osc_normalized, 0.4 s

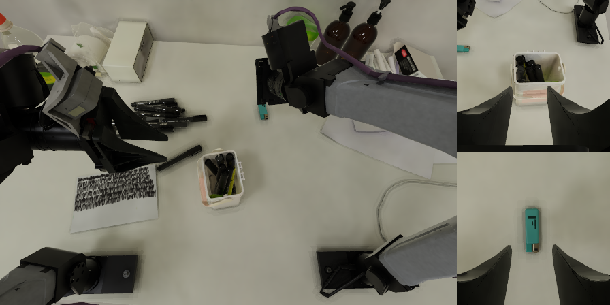R 420 -115 106, 73 6 -68, 9 -100 1, 45. L 208 111 236, 5 -98 -19, -99 -7 11, 38. Camera 53 0 564, 39 -1 -92, -2 -100 1

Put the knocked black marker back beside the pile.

[0.003, 0.001, 0.005, 0.001, -0.003, 0.000, -0.05, 0.130, 0.064, -0.226, 0.375, 0.075, 0.202, 0.13]
